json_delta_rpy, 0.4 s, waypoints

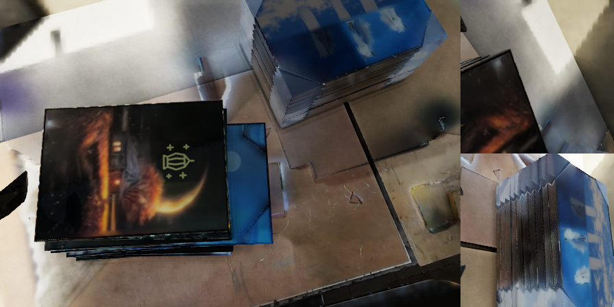R 264 -414 292, 70 40 -60, 38 -91 -17, 59. L 369 395 301, 68 -36 -64, -49 -87 -4, 78. Camera 169 42 923, 26 -4 -96, -14 -99 0

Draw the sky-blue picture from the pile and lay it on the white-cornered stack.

{"right": {"position": {"x": 3.6, "y": 84.8, "z": -49.6}, "rotation": {"roll": 21.9, "pitch": 10.1, "yaw": 4.4}, "grip": 0.54}, "left": {"position": {"x": -7.8, "y": -119.3, "z": -13.0}, "rotation": {"roll": 8.1, "pitch": 7.5, "yaw": -18.7}}}
